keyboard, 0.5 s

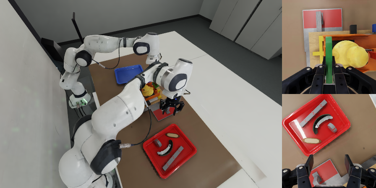R 175 657 351, -9 95 -29, -99 -8 7, 66. L 115 677 672, 12 96 -23, -91 2 -41, 13. Camera 951, 0 79 61, 100 0 0

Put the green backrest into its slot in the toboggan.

R> d13 f51 s31 k1 e3 l1 L> x13
